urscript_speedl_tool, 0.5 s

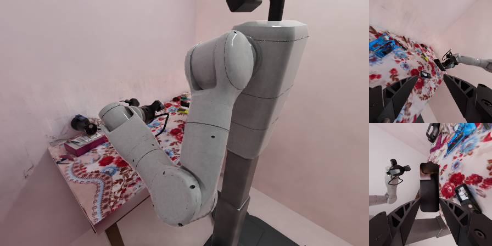R 74 424 899, -60 40 -69, -7 83 55, 42. L -120 359 699, 32 34 89, 70 -71 2, 69. Camera 579, 0 51 86, 100 1 0

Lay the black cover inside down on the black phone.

speedl(in_tool([0.055, -0.149, 0.149, 0.58, 0.34, 0.61]), a=5) # right
rq_move(255) # right
speedl(in_tool([-0.018, 0.051, 0.086, -0.23, 0.59, -0.86]), a=5) # left
rq_move(63) # left
